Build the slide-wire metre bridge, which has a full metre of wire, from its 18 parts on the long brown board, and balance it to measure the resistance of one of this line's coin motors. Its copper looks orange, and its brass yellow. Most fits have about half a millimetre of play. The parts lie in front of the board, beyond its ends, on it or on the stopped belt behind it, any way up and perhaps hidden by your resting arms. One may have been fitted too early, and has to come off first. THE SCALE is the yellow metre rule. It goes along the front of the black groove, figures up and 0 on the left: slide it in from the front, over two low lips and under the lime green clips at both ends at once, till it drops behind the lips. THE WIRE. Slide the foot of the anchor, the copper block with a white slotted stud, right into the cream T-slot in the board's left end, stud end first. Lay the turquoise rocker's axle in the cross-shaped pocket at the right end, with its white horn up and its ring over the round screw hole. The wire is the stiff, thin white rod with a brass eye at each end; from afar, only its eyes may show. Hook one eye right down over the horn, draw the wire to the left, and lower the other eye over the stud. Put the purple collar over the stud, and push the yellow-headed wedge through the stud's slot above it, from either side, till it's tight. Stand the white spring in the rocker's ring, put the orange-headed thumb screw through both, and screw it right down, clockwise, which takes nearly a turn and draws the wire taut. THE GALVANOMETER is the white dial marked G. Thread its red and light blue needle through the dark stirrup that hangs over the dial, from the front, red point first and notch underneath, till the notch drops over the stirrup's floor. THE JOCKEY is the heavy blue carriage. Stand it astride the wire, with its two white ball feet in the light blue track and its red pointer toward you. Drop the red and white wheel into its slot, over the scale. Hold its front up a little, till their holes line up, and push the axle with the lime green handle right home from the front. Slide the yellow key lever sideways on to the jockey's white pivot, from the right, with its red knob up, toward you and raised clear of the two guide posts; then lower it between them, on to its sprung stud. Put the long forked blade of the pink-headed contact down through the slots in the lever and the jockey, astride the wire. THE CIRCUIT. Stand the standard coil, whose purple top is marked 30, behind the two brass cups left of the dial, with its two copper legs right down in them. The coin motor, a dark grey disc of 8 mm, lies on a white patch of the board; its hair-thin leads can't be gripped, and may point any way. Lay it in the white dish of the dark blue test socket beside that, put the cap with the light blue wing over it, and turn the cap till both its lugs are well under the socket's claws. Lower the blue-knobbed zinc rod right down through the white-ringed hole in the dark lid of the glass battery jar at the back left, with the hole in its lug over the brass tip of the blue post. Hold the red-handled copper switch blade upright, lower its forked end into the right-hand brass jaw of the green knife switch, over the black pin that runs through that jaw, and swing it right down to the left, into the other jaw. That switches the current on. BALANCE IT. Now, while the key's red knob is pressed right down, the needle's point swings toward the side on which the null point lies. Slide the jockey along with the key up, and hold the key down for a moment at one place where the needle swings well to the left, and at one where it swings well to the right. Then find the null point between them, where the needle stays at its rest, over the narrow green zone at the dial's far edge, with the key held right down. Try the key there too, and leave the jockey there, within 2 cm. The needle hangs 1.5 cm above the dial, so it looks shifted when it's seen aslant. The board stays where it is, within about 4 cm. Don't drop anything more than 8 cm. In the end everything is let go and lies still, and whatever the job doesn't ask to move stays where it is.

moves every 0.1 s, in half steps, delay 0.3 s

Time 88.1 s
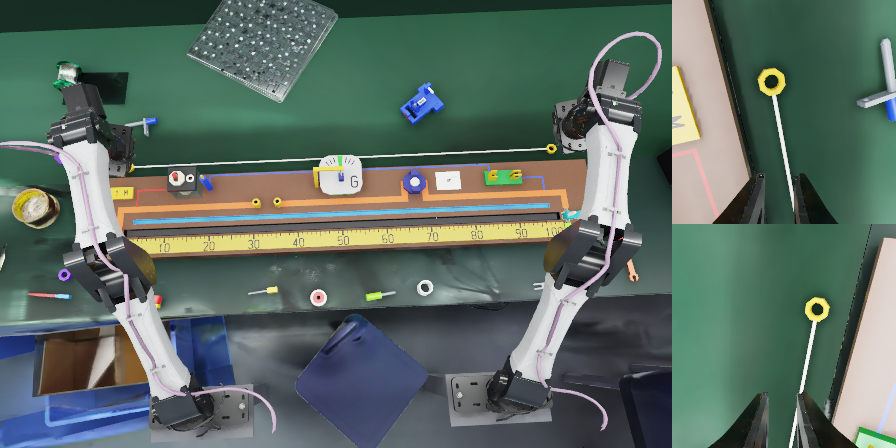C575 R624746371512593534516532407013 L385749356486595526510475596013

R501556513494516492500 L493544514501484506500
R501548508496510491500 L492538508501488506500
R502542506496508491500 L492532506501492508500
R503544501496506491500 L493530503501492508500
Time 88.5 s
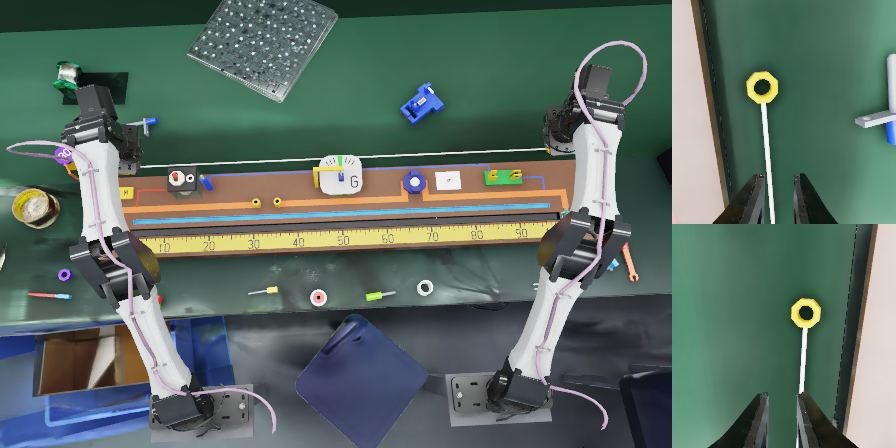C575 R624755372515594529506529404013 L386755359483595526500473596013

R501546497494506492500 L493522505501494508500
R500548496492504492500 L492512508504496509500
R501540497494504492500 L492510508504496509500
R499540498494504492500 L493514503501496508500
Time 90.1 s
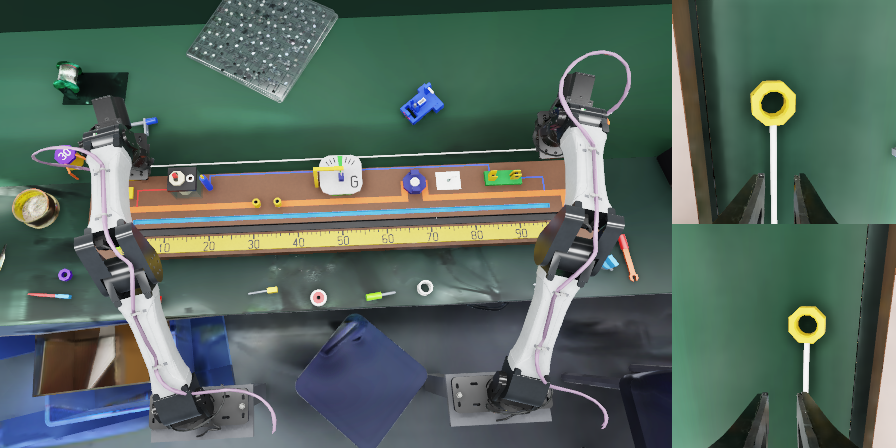C575 R624763374519594530504529404013 L386766360480595525495474596013

R503496501 L499488503
R502484506 L499488503
R503484507 L499490503
R502488506 L499490503
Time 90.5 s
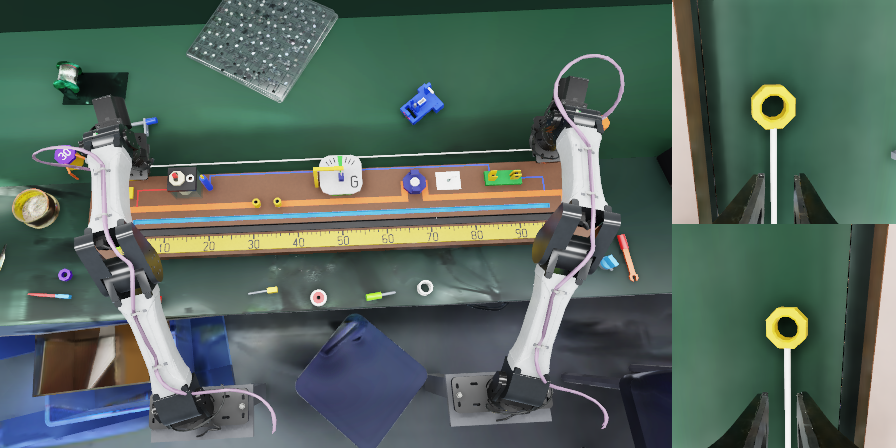C575 R624768372519595525503525403013 L385766360479595525495474596013

R501492502 L501490502
R503494501 L501490502
R500494500 L499490503
R500494500 L501494502
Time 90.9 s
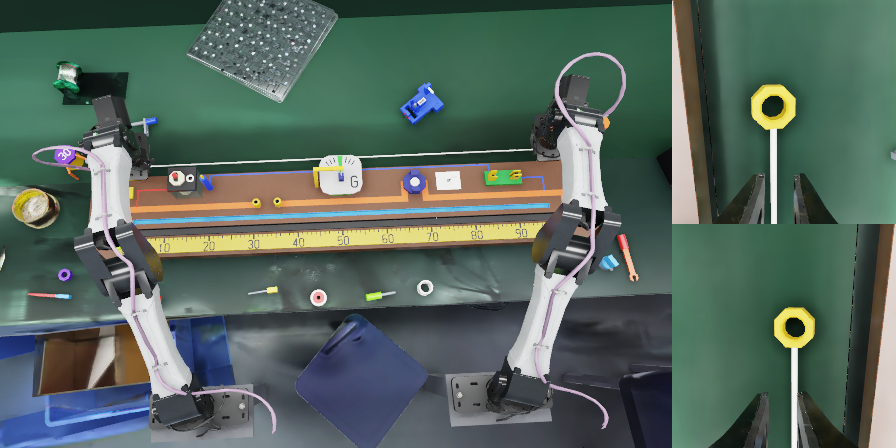C575 R624766373520594526504526404013 L385766360479595525495474596013

R498494501
R500494500
R500496500
R499508503 L500512500497500499500
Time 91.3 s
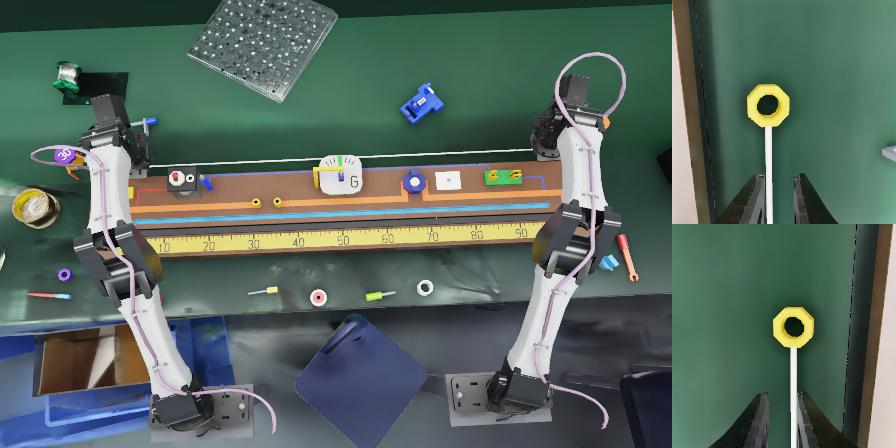C575 R624766373520595526504526403013 L385765360478594526495473596013

R497518503498500501500 L498522501496500500500
R497524503496500500500 L496530502493500499500
R497526503 L498542496490500498500
R498536501494500501500 L501560491488500497500
R498546494492500501500 L503582481483500496500
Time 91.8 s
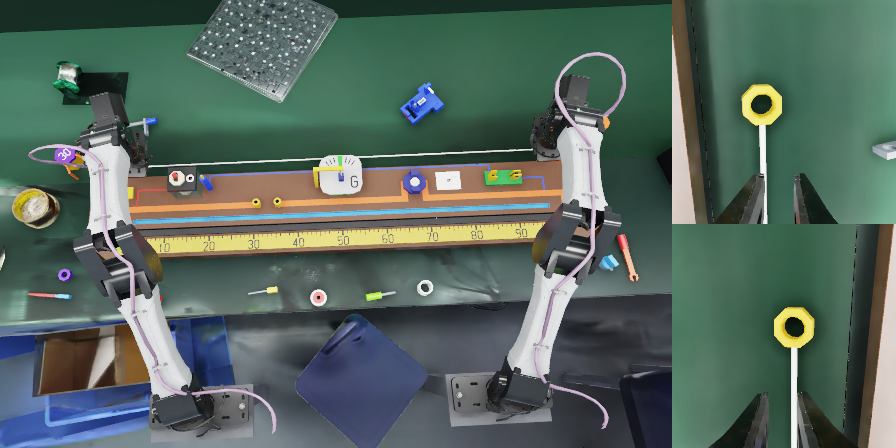C575 R624766373520594526503526404013 L385762361478594527495471596013

R498548494492500501500 L503592481483500496500
R498546494 L503592481483500496500
R498542496 L502592484486500497500
R498538496 L500586485486500497500
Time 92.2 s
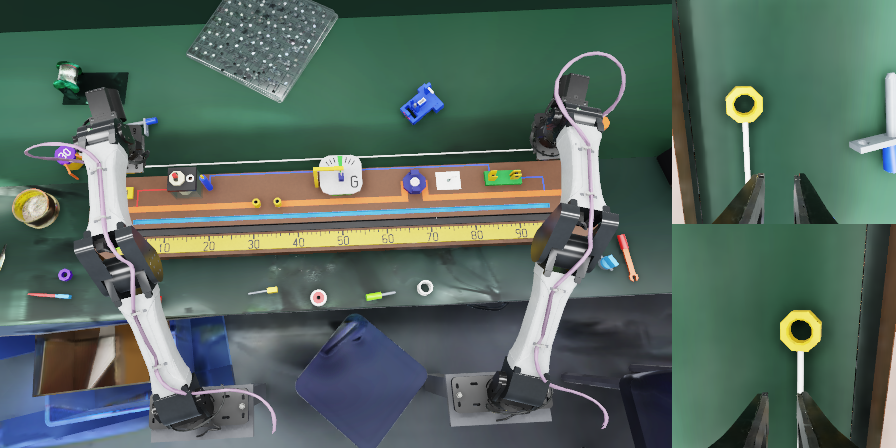C575 R624767374520595526503526403013 L384760363477593529496469595013

R498538494 L500582485486500497500
R497538493 L501572487488500497500
R497536493 L501570487488500498500
R497536493 L501570487488500498500
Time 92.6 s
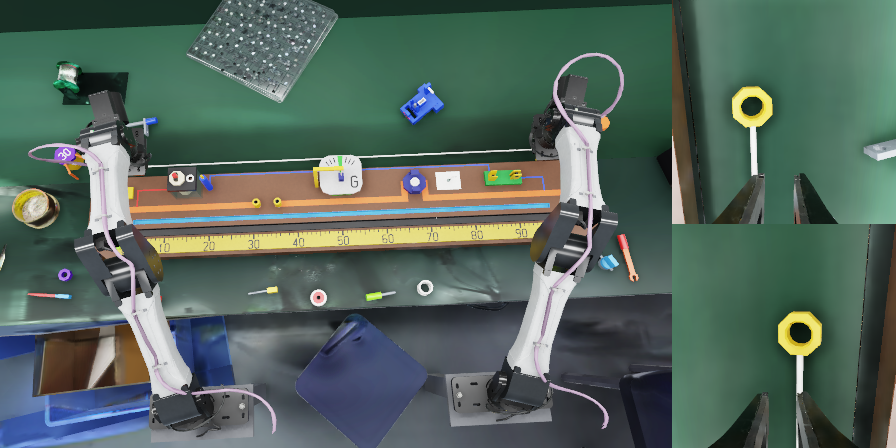C575 R624768374520595526503526403013 L385763362478594528495471596013

R497534493 L501570487488500498500
R498524494 L501562487488500498500
R499510498 L500544489491500499500
L499518494
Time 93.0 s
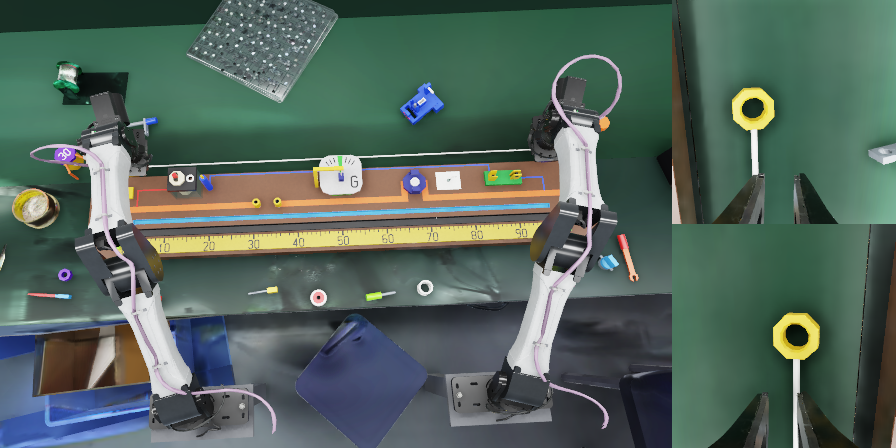C575 R624771374519595525503525403013 L385765362478594527495471596013

L499504498
L499504498
L500504496
L501504497
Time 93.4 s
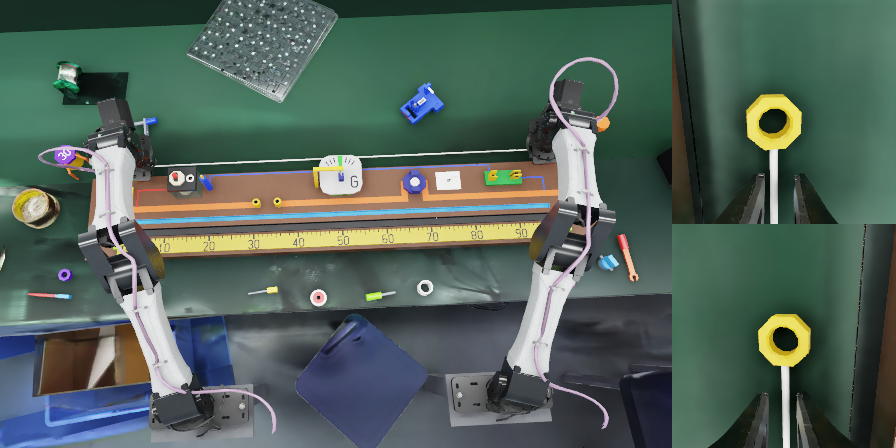C575 R624773373519595524503524403013 L385771361479595523495475597013

L501504497
L501504497
L501504497
L501504497
L501504497
L501504497
R500502500500500500487 L501504497497500499487
R500502500500500500487 L501504497499500498487
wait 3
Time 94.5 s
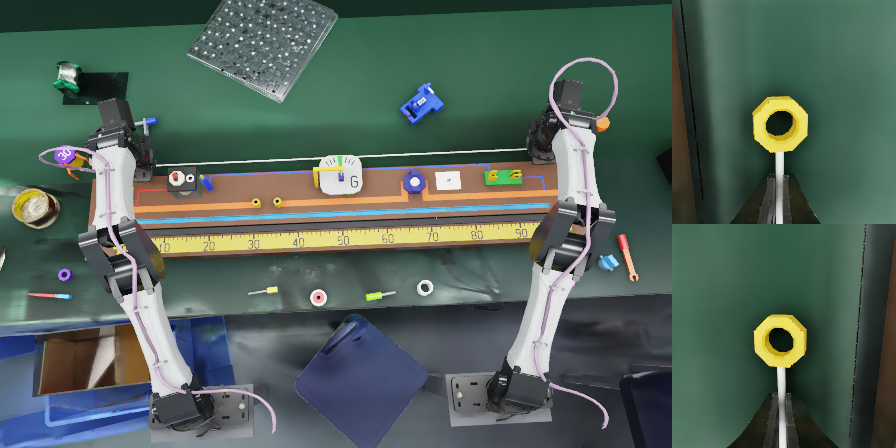C575 R624773373519595524503524403003 L385771360478595523495476597003

hold
R501474502504500500498 L501476502504500498498
R502448504509500501498 L499450503508500499498
R502432504512500502498 L499432503510500498498
R502414504513500501498 L502416504513500499498
R500398504518500501498 L504400505517500499498
R501382508520500502498 L503382507522500499498
R500384511520500502498 L503384512522500499498
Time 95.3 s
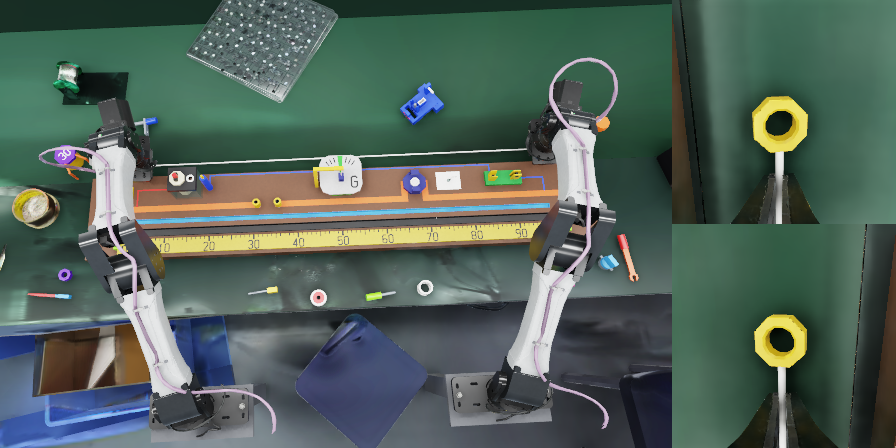C575 R624773373519595524503524403003 L384771360478595523495476597003

R501396517522500501498 L501392517522500499498
R502412514519502503498 L503410516518500501498
R503422512516502502498 L504420514517500499498
R503424512516502502498 L504420514515500500498
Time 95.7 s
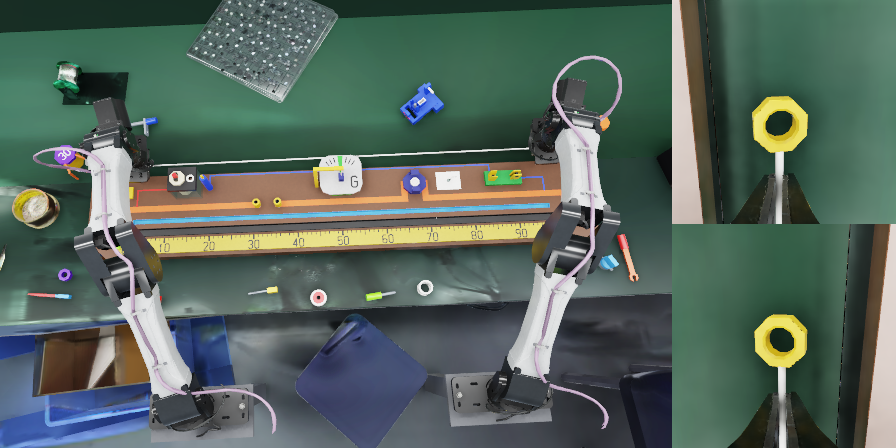C575 R624768372520595525504525403003 L384767359478595524495475597003

R501424513516502502498 L502420514517500499498
R501428513516500502498 L504424514515500500498
R499440513514500503498 L502434514513500501498
R499462509509500501498 L502458510509500501498
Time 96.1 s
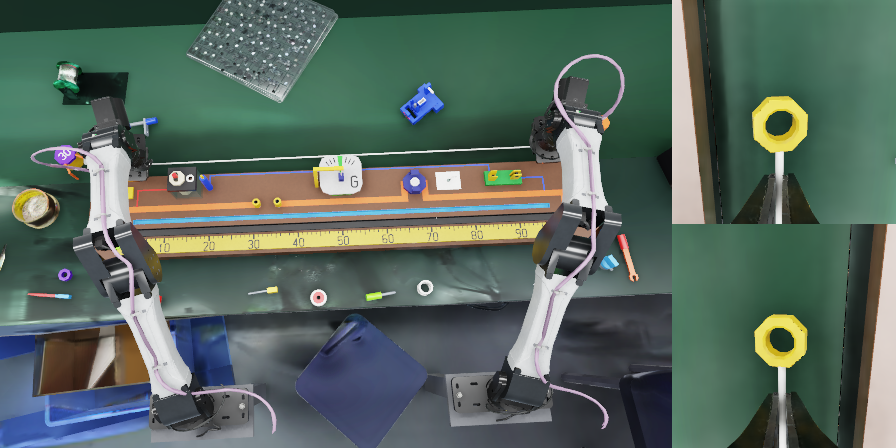C575 R624767372520595526504526403003 L384766359478594524495474596003

R498490505 L500486504
R501508502 L500506500
R503510501 L500512500
R503510501 L500510500
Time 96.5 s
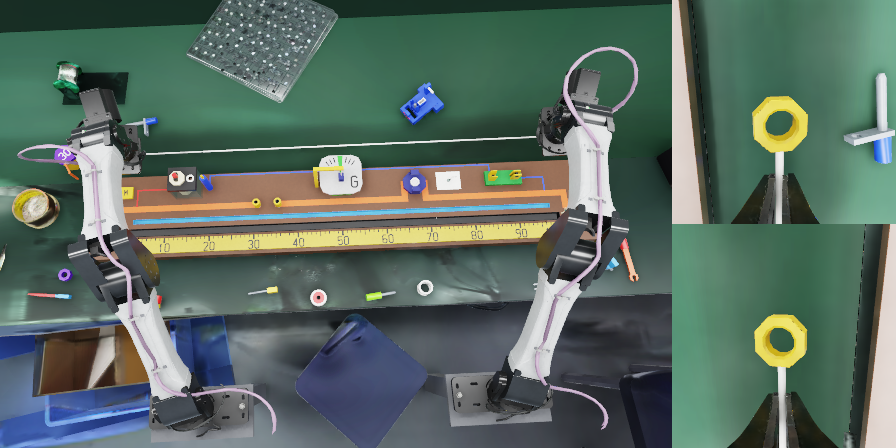C575 R624757374519593532503532405003 L384756361478592531495467594003

R501510502 L500510500
R501510502 L499510498
R501510502 L500510500
R500512500 L499510498
R500514500 L499510498
R500516500 L499510498
